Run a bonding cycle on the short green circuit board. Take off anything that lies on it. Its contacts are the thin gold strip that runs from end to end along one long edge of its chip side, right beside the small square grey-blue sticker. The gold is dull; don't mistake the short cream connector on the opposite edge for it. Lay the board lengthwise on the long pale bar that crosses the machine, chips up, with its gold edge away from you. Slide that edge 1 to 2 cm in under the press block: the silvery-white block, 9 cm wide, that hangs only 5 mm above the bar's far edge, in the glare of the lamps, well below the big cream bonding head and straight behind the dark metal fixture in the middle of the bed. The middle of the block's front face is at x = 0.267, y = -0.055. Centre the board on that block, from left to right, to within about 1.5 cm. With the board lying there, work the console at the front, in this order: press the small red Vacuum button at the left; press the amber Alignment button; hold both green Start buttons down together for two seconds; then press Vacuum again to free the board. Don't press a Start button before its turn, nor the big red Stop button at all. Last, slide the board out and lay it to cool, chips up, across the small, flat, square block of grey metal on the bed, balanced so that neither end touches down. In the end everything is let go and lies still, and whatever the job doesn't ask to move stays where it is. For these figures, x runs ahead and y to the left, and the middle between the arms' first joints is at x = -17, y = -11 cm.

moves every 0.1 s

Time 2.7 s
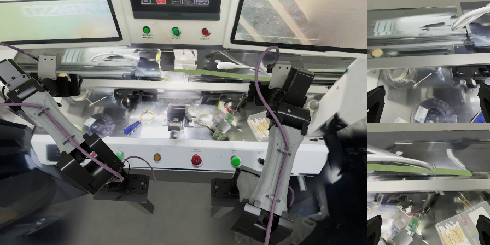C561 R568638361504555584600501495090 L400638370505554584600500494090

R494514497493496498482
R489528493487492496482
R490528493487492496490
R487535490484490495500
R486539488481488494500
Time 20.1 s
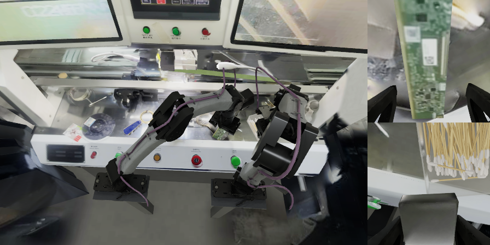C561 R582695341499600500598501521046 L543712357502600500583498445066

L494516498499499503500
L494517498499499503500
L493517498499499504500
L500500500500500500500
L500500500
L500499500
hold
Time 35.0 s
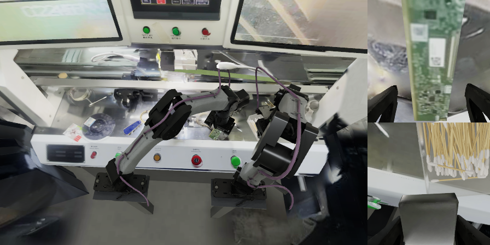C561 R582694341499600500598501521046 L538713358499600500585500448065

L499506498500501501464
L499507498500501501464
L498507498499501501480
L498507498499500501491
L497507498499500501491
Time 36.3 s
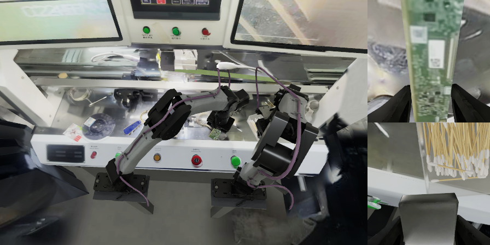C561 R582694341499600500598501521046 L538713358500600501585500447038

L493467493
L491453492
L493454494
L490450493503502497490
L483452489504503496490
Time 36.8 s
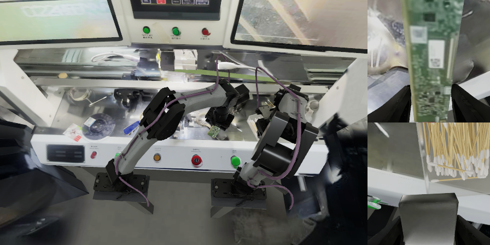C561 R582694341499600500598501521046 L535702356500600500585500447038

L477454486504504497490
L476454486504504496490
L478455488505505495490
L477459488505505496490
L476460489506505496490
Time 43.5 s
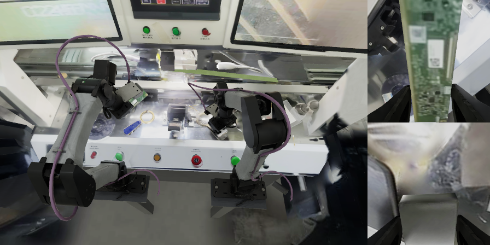C561 R540712357500600500581500558056 L445666358510592537568521430038

R500484499500500500514 L500497501
R499466501 L500497501
R491452502506504503500 L500497501
R482441506513507506500 L500497501
R474444504517511510500 L500497501
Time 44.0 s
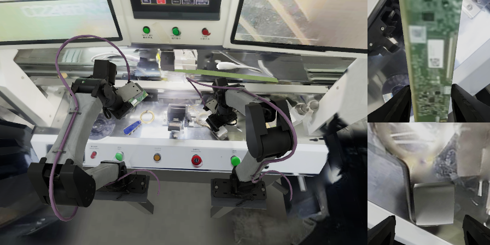C561 R537702357498600506583498556063 L445666358510592538568521430038

R470452502517514513500 L500498501
R469458503517516516460
R469463502516516518460
R468465503515516520473
R467464506515515523494
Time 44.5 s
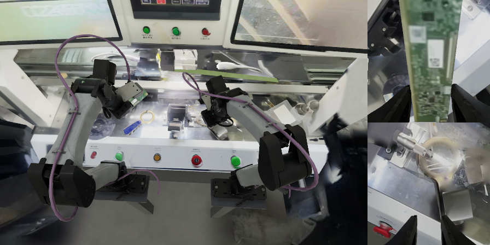C561 R525688356484595527590503543021 L445666358510592538568522430038

R466464508515514525500
R466464509514513527500
R465464509513512528500
R464464510513511529500
R464465510513510530500
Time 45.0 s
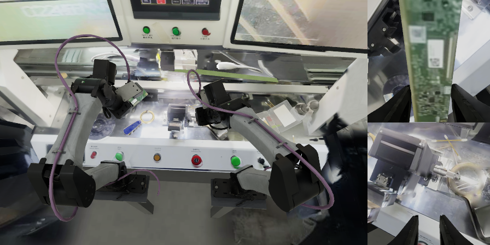C561 R514680356464583542592524531019 L445666358510592538568522430038

R464464511513509531500
R464463512512508532500
R464461513512507533500
R464460512512506534500
R464459511512505535500
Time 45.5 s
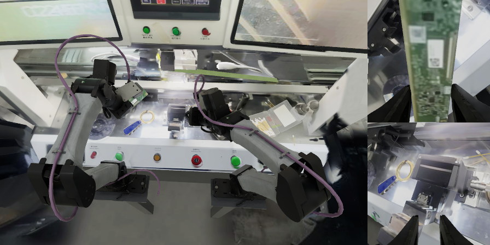C561 R503677356445566551583550525019 L445666358510592538568522430038

R464458511512503535500
R464456511512502536500
R465454511512500536500
R464454511511499536500
R465454510510497536500
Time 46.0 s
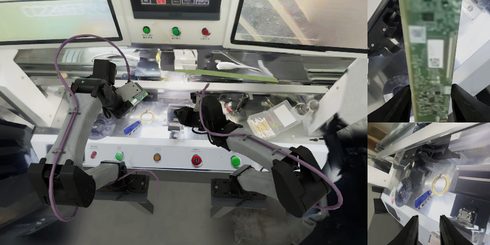C561 R491674357428542555562574526019 L445666358510592538568522430038

R465452508510495537500
R466450506510493537500
R466447505510492537500
R466448505511491534500
R469449505511492530500
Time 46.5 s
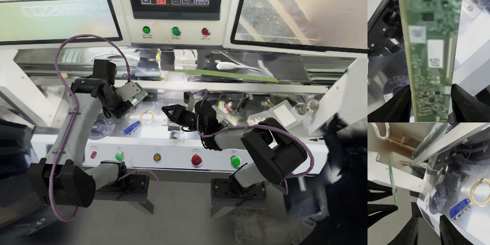C561 R479672359415517549534590527019 L445666358510592538568522430038

R473452505511493526500
R480451505512495522500
R500500500500500500500
R500500500500500500500
R500497498
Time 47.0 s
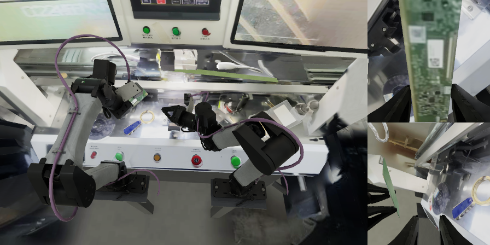C561 R479674360415516550531592524019 L445666358510592538568522430038

R499497498
R499498498
R499498498
R499488498502498502500
R499479498504497504500
R499470497505497505500
R499461497506496506500
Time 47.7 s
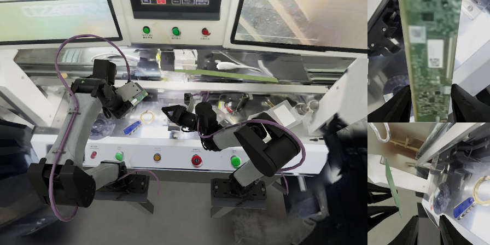C561 R479672359414515549530592524019 L445666358510592538568522430038

R495456499508495509500
R492452503510496510500
R484458507512496512500
R480461509514497513500
R483467508513498512500
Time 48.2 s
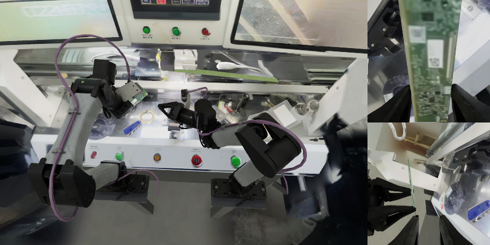C561 R476667359411509544523593528019 L445666358510592538568522430038

R484469507513498512500
R486465508513499512500
R486465509513500512500
R488467508512500511500
R490469508511501510500
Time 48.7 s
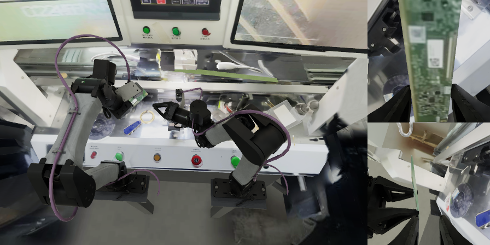C561 R471667360409502542517593532019 L445666358510592538568522430038

R490471509510501509500
R490472509510501508500
R490473510509502507500
R494474509509502507500
R496474508508502506500
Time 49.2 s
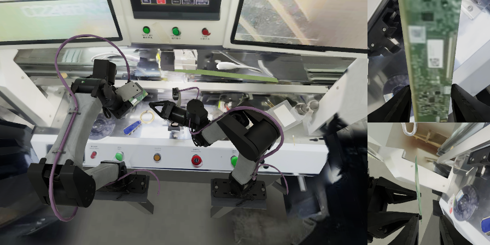C561 R468666360409500541515593534019 L445666358510592538568522430038

R498475508508503506500
R498475508508503506500
R499476508508503506500
R499476507508502506500
R499476507508502506500
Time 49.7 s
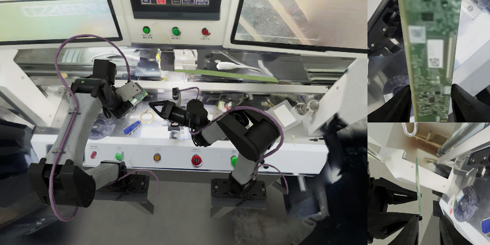C561 R468665361409499541515593535019 L445666358510592538568522430038

R499476507508502506500
R499476507508502506500
R499477507508502506500
R499477507507502505500
R499477507507502505500
R499477507507502505500
R499477507507502505500
R499477507507502505500
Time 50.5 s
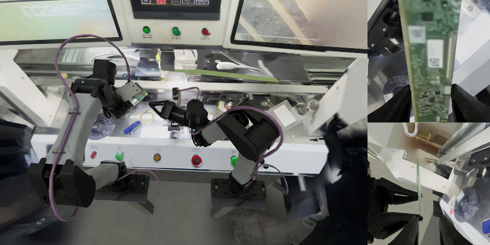C561 R467665361409499541515592535019 L445666358510592538568522430038

R499477507507502505500
R499479506507502505500
R501484505506502504500
R501489503504502503500
R501492502503501502500
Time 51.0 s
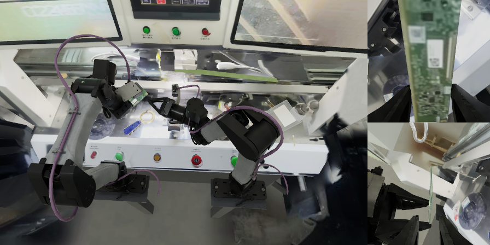C561 R467661362409494542512591539019 L445666358510592538568522430038

R501494502503501501500
R501494502503501501500
R501494501
R501494501
R501494502
R498494505
R496493507502500502500
R494494509
R493498509500500501500
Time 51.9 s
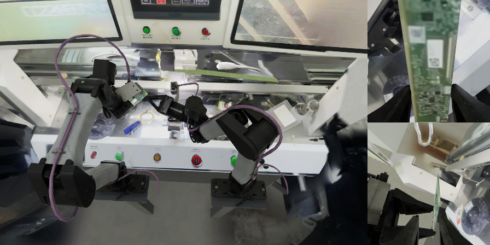C561 R465659364409492542510591540019 L445666358510592538568522430038

R494502507
R494502507498499501500
R494503507
R494502507
R496502504
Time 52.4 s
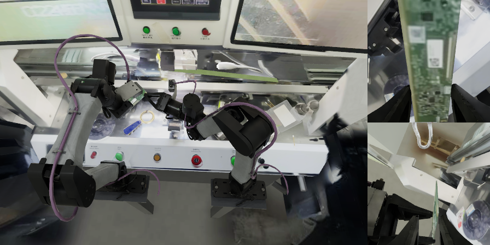C561 R463658366410491542509591540019 L445665358510592539569522431038

R498502503
R499503502 L501501498
R499503502 L501501498
R499503502 L501501498
R499503502 L501501498
R499503502 L501501498
R499503502 L501501498
R500503502 L501501498
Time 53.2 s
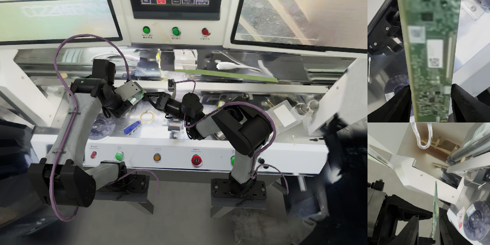C561 R463659367409491541509591539019 L444665358509592539569522431038

R500502501 L501501498
hold
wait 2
R500502501
R499505502499499499500
R499504502
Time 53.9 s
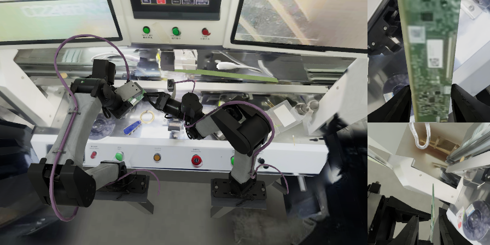C561 R463659367409492541509592539019 L444666358510592538569522431038

R500503501
R500502500
R500502499
R500502499
R500502499
R500502499
hold
R500502500
hold
